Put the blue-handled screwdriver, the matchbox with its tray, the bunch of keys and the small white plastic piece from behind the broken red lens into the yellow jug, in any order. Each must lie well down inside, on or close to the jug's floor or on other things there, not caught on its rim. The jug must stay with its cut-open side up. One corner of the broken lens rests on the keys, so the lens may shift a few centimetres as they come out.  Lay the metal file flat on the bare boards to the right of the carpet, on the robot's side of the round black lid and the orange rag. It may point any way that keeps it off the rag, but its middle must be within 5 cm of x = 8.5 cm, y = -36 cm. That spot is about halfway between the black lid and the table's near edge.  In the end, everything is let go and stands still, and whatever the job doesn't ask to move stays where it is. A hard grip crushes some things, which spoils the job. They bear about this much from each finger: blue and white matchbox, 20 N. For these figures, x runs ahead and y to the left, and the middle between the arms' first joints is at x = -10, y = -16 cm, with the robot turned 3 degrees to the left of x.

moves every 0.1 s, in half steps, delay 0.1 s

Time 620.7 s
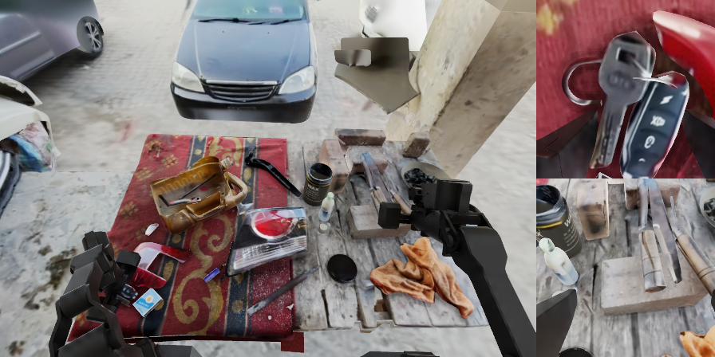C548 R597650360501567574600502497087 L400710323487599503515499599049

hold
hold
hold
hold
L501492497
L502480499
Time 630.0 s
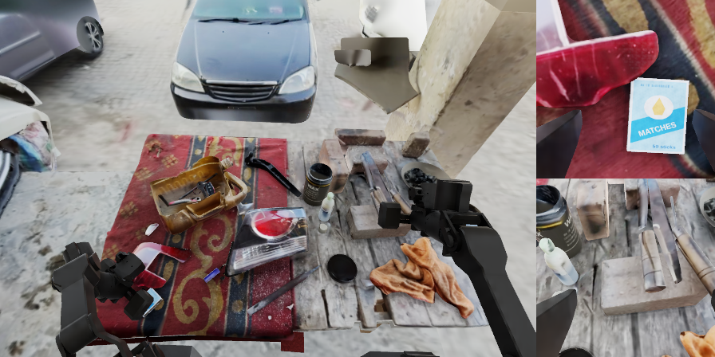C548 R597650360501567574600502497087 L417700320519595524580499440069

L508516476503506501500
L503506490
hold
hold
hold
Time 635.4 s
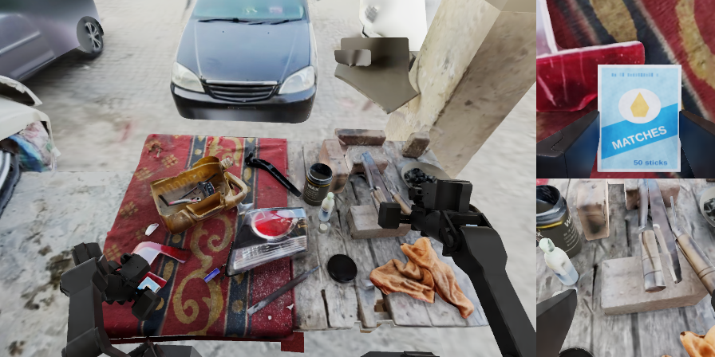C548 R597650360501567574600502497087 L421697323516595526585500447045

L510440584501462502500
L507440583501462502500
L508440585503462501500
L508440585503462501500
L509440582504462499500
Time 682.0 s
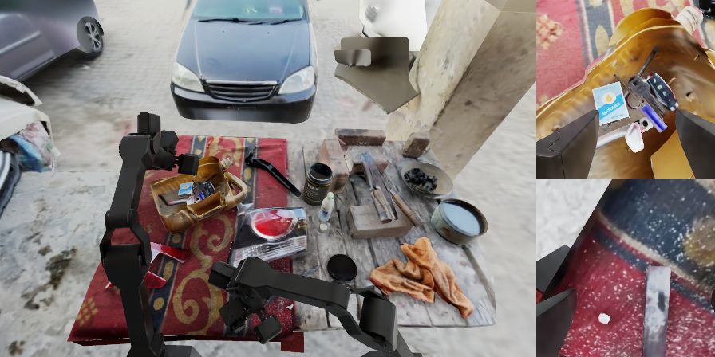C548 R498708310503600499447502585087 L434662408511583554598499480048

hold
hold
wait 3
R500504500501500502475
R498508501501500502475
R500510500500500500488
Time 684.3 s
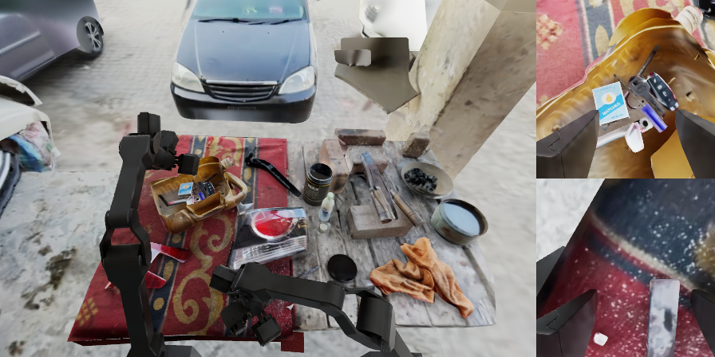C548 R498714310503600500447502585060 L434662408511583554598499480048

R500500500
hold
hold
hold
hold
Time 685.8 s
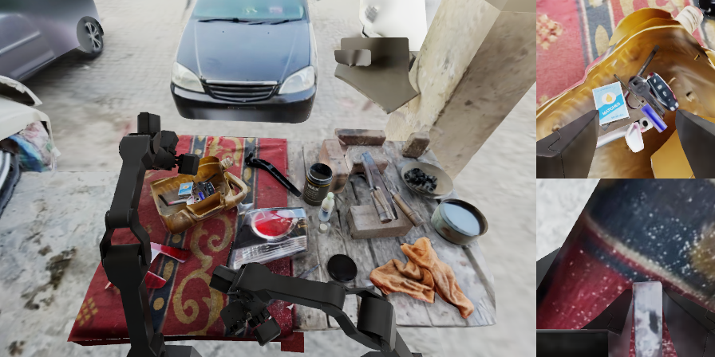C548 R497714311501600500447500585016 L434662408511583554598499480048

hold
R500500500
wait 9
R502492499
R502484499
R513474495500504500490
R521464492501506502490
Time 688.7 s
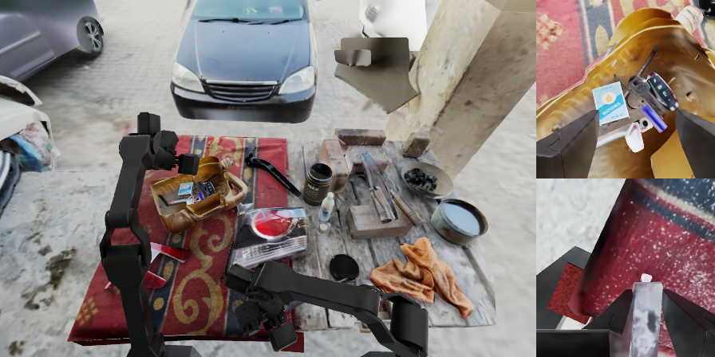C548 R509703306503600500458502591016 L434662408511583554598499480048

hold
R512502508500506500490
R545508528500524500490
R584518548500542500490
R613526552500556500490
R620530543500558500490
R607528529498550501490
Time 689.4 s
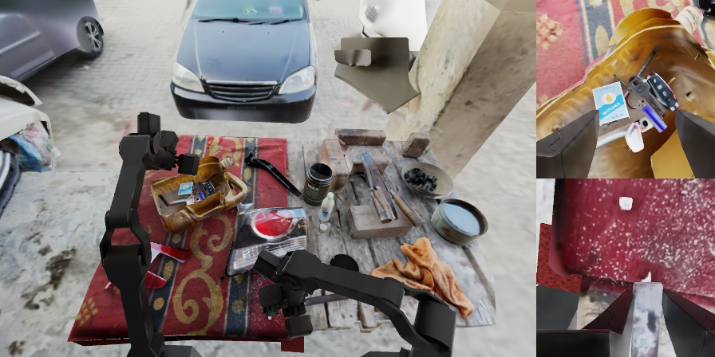C548 R526706315502600499488501599016 L434662408511583554598499480048

R571520514498534501490
R529510504500514500490
R504504499
hold
hold
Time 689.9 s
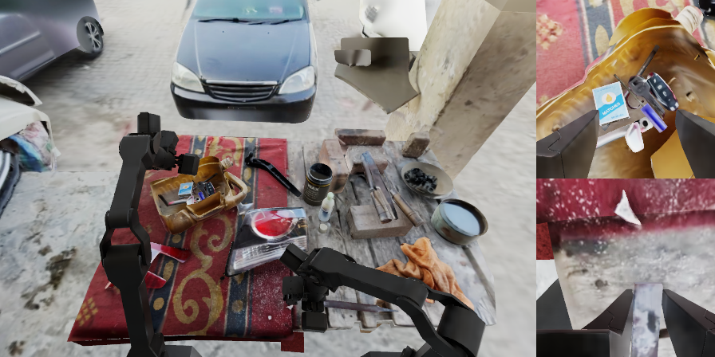C548 R538709317502600499508501600016 L434662408511583554598499480048

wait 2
R502504499
R501506502
R501510502
R502510499
R501508497
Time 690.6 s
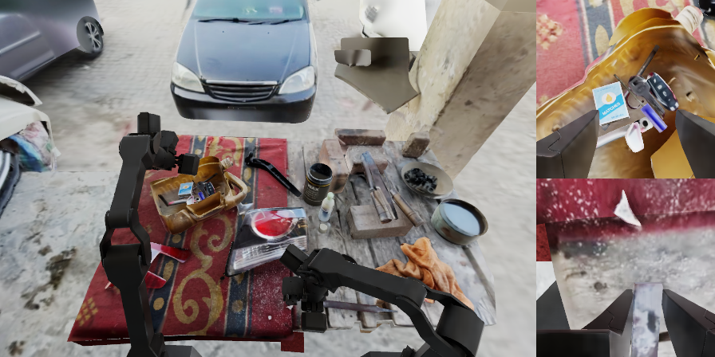C548 R538710318502600499508501600016 L434662408511583554598499480048

R502510499
R501510502
R500510500
R502510499
R500510500
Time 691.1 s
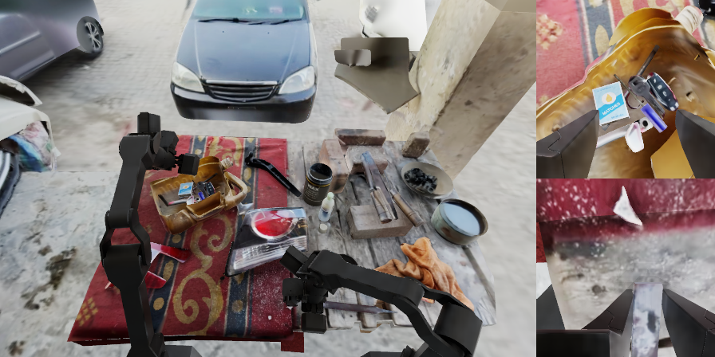C548 R538712318502600499508501600016 L434662408511583554598499480048

R502510499
R500506500
R499508498
R500508500
R500510500
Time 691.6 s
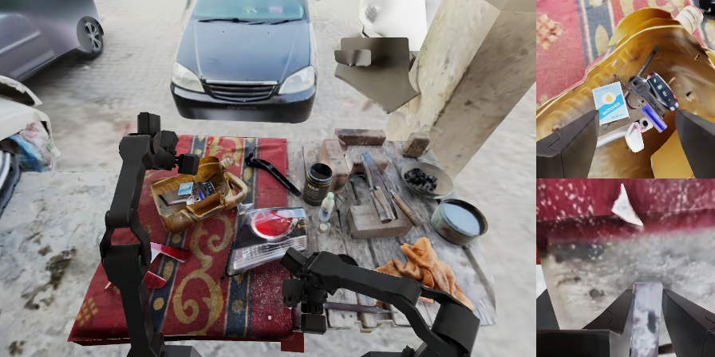C548 R539714318502600499508501600016 L434662408511583554598499480048

R500510500
R500510500
R501510497
R500500500
R500500500
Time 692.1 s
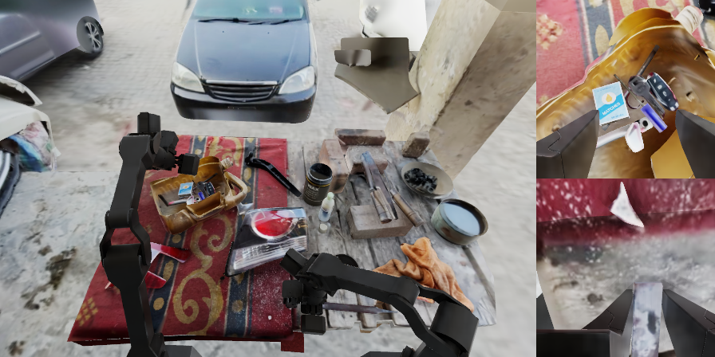C548 R539715318502600499508500600015 L434662408511583554598499480048

R498500501
hold
hold
R500500500500500500524
R500500500500500500524
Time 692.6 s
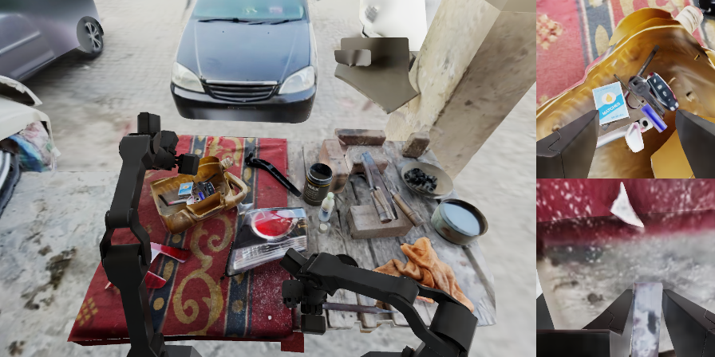C548 R539715318502600499508501600017 L434662408511583554598499480048

R500500500500500500520
hold
hold
hold
hold
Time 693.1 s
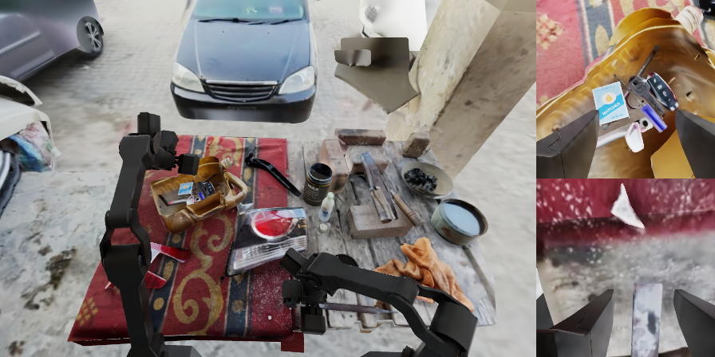C548 R538715318502600499508501600038 L434662408511583554598499480048

hold
R500492500
R500486500
R501470497
R503456497
R506438493
R512428491
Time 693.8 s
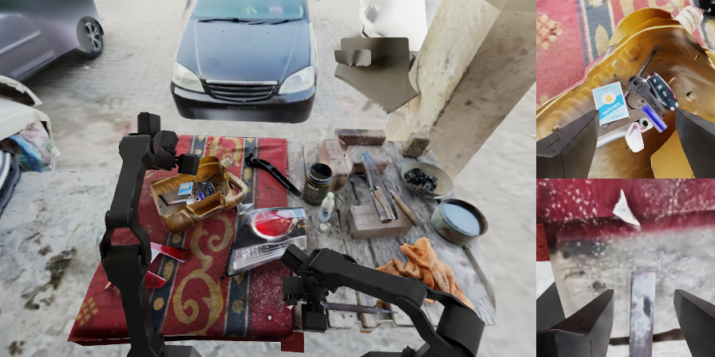C548 R538709318501600499508501600038 L434662408511583554598499480048

R513428489
R511432490
R508444493
R506456493
R505478496
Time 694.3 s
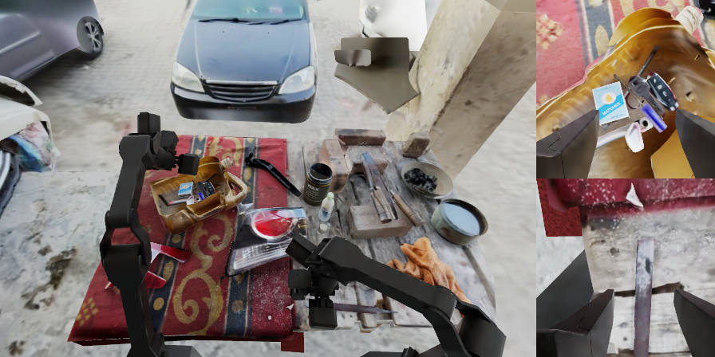C548 R541693316502600499508501600038 L434662408511583554598499480048

R502492499
R499498498
hold
hold
hold
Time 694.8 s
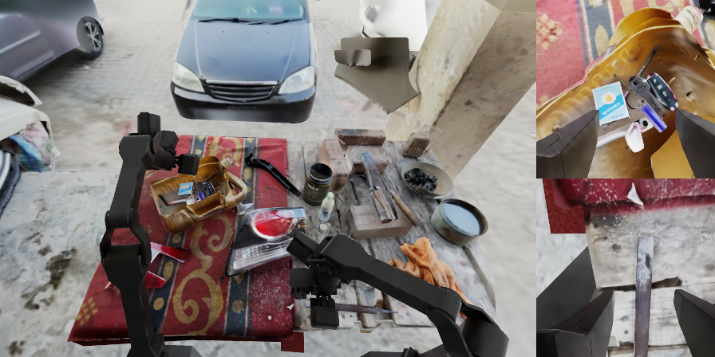C548 R541690315502600499508501600038 L434662408511583554598499480048

hold
hold
hold
hold
hold
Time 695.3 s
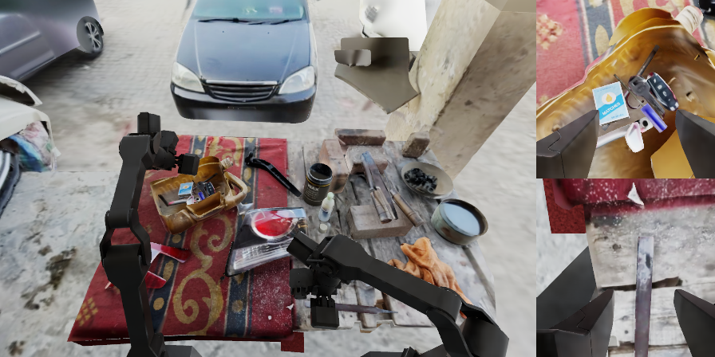C548 R541690315502600499508501600038 L434662408511583554598499480048

hold
hold
hold
hold
hold
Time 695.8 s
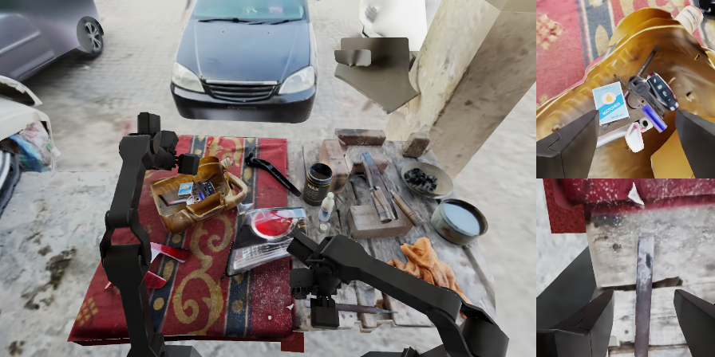C548 R541690315502600499508501600038 L434662408511583554598499480048

done
